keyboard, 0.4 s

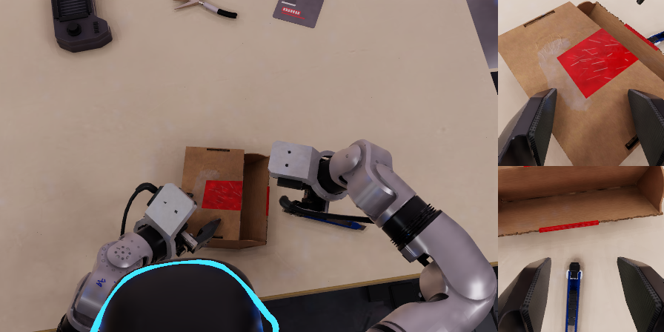R 72 758 275, -50 87 7, 18 3 98, 51. L -65 750 245, 57 55 62, 74 -1 -67, 56. Camera 815, 1 92 39, 100 -1 0

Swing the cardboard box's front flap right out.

R> a21 r2 w11 i1 q4 j6
